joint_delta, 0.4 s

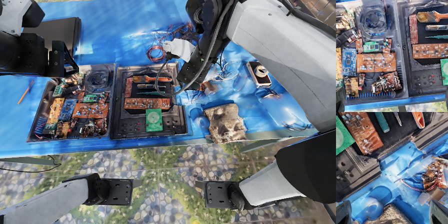R joints 23 104 100 -74 -8 -40, 345 -61 179, 15 20 -97, 89 -45 4, 78. L joints 12 77 99 -85 5 11, 273 271 301, 46 0 -89, -2 -100 -1, 98. Camera 53 -1 547, 42 1 -91, 2 -100 -1

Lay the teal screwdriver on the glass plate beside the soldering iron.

R354318424458532698520 L500500500500500500501
